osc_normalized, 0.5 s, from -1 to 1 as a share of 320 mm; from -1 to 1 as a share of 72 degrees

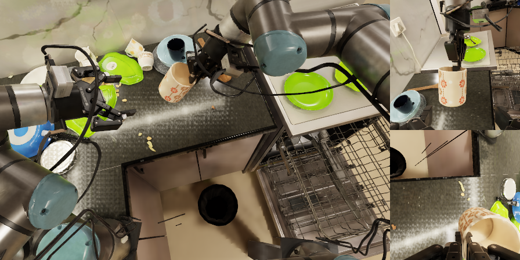R 462 66 265, -8 54 -84, -21 81 55, 8. L 349 209 338, 53 -61 -59, -83 -50 -24, 88. Camera 77 -10 771, 41 10 -91, 11 -99 -6

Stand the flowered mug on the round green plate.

[0.250, -0.464, -0.182, -0.158, 0.015, -0.177, 1.00, 0.000, 0.000, 0.000, 0.000, 0.000, 0.000, -1.00]
